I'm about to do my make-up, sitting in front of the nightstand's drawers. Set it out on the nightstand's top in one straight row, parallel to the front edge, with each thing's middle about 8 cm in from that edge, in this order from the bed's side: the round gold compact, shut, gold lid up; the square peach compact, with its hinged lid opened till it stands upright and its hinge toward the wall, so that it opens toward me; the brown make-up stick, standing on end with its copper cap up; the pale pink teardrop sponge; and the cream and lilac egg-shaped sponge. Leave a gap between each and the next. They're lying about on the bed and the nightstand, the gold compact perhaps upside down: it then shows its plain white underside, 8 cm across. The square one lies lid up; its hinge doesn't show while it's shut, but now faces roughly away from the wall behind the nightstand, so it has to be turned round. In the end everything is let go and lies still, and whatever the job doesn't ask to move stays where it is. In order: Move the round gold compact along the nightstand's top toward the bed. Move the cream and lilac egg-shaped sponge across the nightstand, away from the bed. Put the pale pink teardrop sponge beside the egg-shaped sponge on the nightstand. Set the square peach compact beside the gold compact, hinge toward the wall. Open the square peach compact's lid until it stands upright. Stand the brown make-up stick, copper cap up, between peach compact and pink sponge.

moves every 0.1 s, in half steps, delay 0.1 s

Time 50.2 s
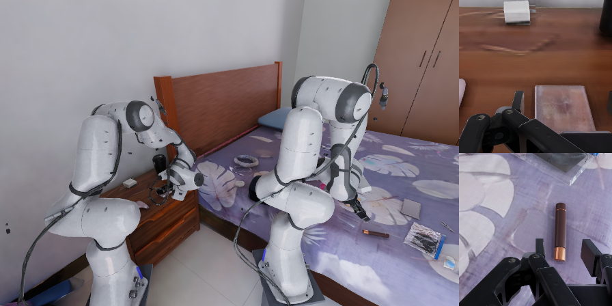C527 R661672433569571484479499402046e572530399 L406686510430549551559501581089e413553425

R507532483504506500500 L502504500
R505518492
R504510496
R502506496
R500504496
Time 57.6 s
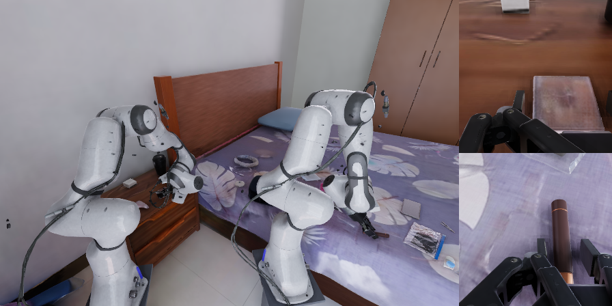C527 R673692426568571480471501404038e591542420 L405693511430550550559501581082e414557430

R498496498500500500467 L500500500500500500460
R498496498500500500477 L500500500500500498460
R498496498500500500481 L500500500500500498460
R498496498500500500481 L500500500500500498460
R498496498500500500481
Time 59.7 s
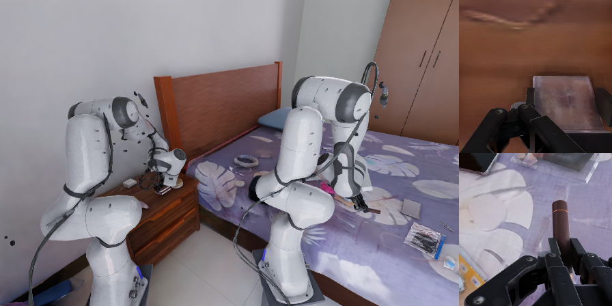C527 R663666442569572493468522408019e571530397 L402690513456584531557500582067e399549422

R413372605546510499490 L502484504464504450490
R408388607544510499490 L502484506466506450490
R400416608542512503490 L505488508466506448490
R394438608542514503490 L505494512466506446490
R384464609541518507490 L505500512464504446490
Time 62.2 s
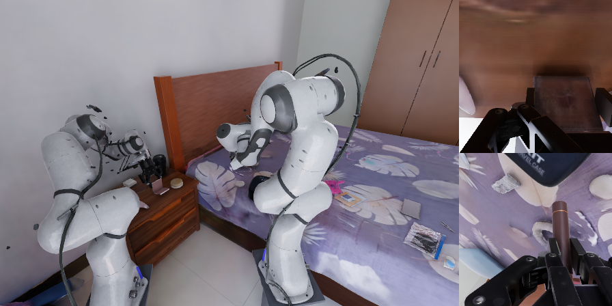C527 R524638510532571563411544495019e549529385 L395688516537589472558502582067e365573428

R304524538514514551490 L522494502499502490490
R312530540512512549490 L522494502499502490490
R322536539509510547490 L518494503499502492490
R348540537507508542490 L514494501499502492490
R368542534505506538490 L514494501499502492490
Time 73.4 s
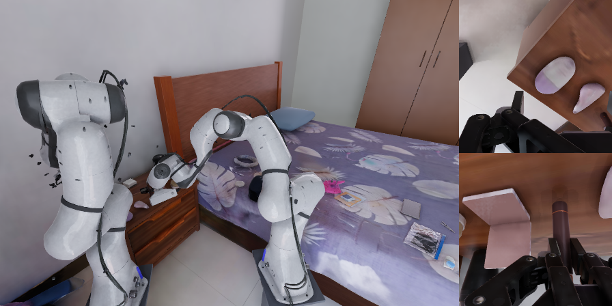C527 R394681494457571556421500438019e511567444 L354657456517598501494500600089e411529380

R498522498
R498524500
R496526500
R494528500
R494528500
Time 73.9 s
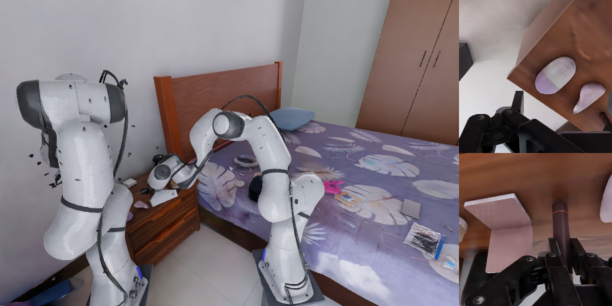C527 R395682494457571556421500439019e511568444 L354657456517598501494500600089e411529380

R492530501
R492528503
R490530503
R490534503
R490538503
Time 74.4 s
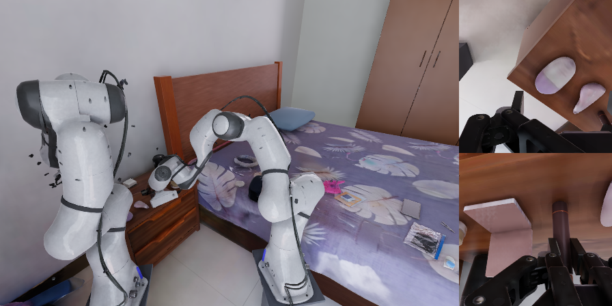C527 R395683494457571556421500438019e511568444 L354657456517598501494500600089e411529380

R500500500
hold
hold
hold
R500500500500500500531
R500500500500500500531
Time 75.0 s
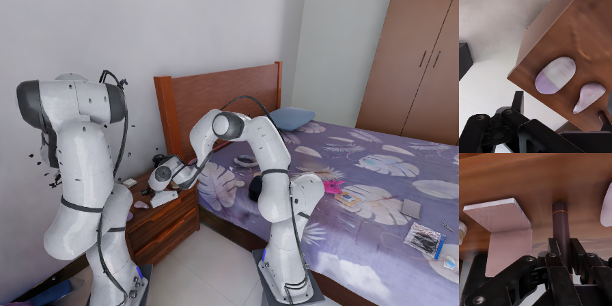C527 R395683494456571556421500438019e510568444 L354657456517598501494500600089e411529380

R500500500500500500531
R500500500500500500522
R500500500500500500513
hold
hold
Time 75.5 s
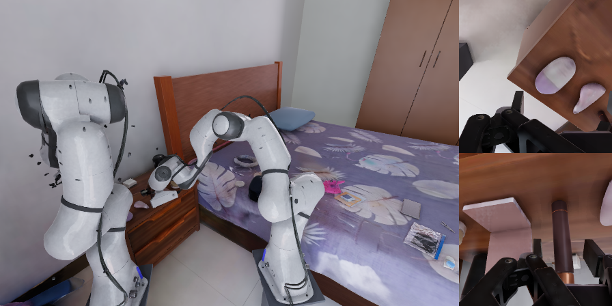C527 R395683494456571556421500438050e511568444 L354657456517598501494500600089e411529380

hold
R502504500
R502504500
hold
hold
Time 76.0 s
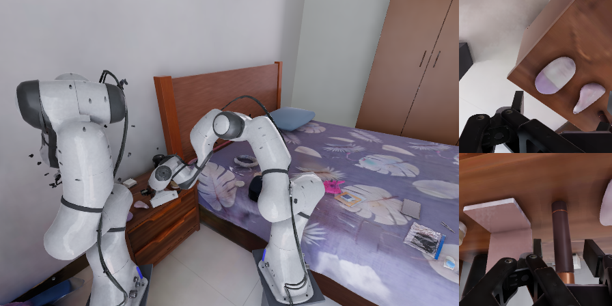C527 R395683494456571555421500438050e511568445 L354657456517598501494500600089e411529380

hold
R500498500
R502494498
R507484491
R513474485
R522458476
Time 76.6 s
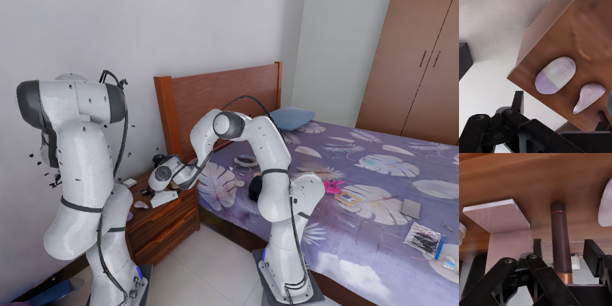C527 R395683493456571555421500438050e511567444 L354657456517598501494500600089e411529380

R530444470
R539426461
R549414454
R556400448
R562392443
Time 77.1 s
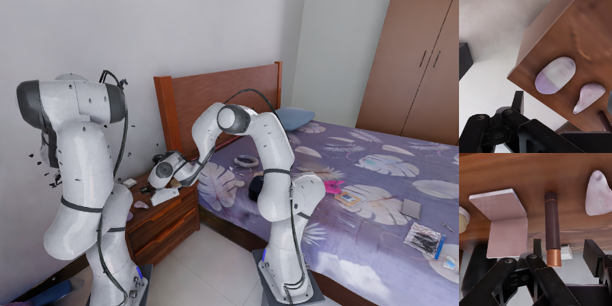C527 R398674487455570555423500437050e515559440 L354657456517598501494500600089e411529380

R562390443
R562390443
R557402452
R551414458
R540436469
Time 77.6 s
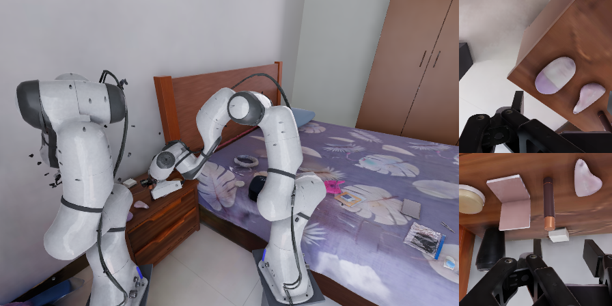C527 R406656478456570557422501438050e523545428 L354657456517598501494500600089e411529380

R530452476
R519470483
R511482489
R505488492
R502490494494500502500
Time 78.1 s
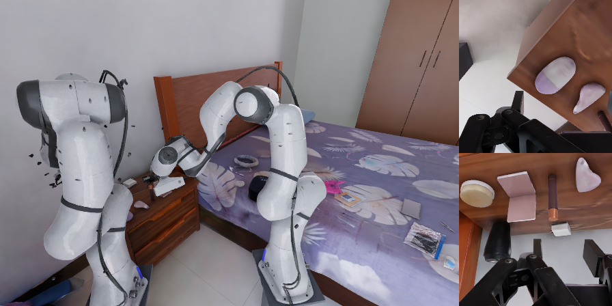C527 R410650475457569558421503439050e528539421 L354657456517598501494500600089e411529380

R498488494494500502500
R498488494494500502500
R498486494494500502500
R496486494494498502500
R496486494494498502500
R496486494494498502500
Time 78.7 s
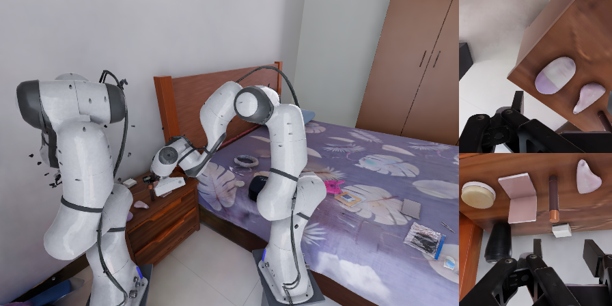C527 R411650475458570558421503439050e528539421 L354657456517598501494500600089e411529380

R496486494494500502500
R496486494494500502500
R496486494494500502500
R496486494494500504500
R496486494
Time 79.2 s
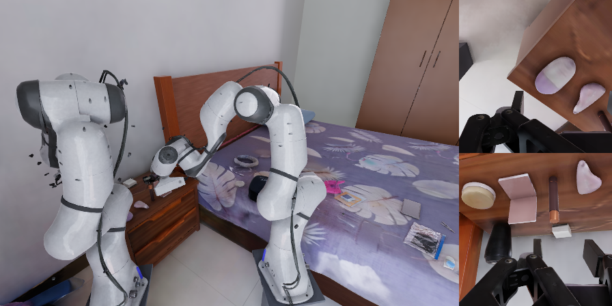C527 R411650475458570557421503439050e528539421 L354657456517598501494500600089e411529380

R496486494
R496486494
R496486494
R498488496
R498490498
R500494498
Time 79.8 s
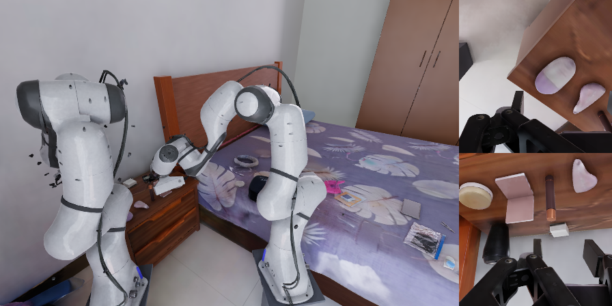C527 R410649474457570556421501438050e528539420 L354657456517598501494500600089e411529380

hold
hold
hold
hold
hold
hold
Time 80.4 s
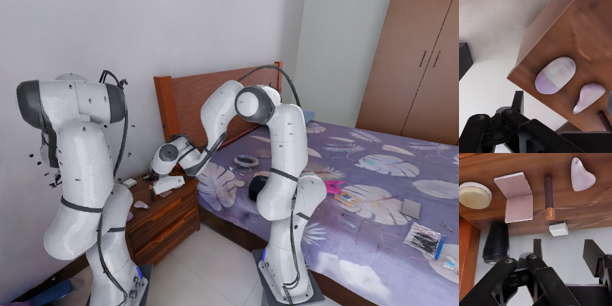C527 R410648474456570556421500439050e528539420 L354657456517598501494500600089e411529380

hold
hold
hold
hold
hold
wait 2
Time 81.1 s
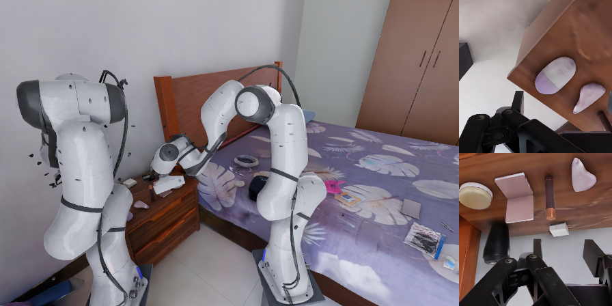C527 R410648474456571556421500439050e529539420 L354657456517598501494500600089e411529380

hold
hold
hold
hold
hold
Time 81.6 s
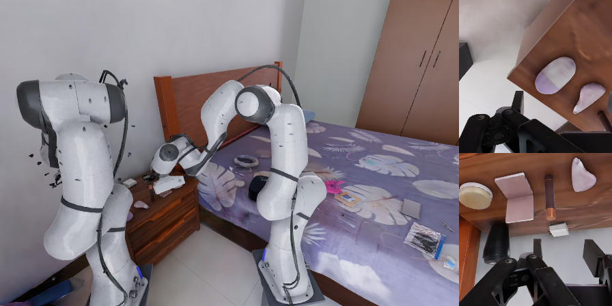C527 R410648474456571556421500439050e529539420 L354657456517598501494500600089e411529380

done
